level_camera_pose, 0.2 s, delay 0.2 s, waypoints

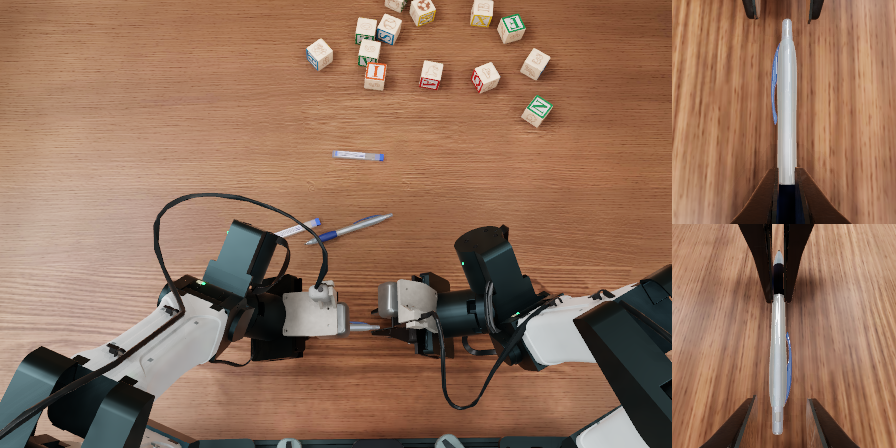R 64 873 151, -84 55 -1, -1 1 100, 26. L -27 880 148, 57 82 1, 3 0 -100, 10. Camera 898, 0 95 32, 100 0 0
R516718288416555499499501600026 L493720287557582501503500400010

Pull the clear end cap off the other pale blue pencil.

R517719288417555500501502600026 L493720287556583501502499400008
